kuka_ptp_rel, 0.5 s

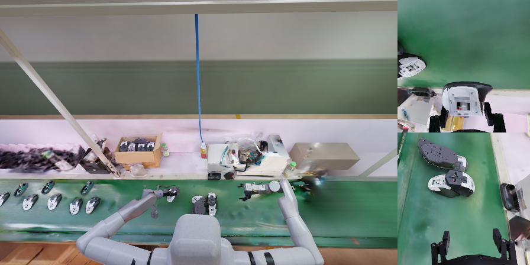R joints 20 64 -18 -93 19 -1 76, 407 -271 180, 18 70 -70, 97 1 26, 70. L joints -55 75 72 -112 79 -38 -15, 439 212 113, 46 -42 -78, 39 89 -24, 60. Camera -73 -7 1254, 70 2 -71, 1 -100 -2

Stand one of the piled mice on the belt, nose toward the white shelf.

R: PTP_REL {A1 47.11, A2 -28.92, A3 -60.70, A4 30.57, A5 9.61, A6 -36.90, A7 -0.17}
L: PTP_REL {A1 10.86, A2 9.94, A3 8.30, A4 -10.55, A5 3.79, A6 32.49, A7 -25.61}
L: GRIP(20.7)
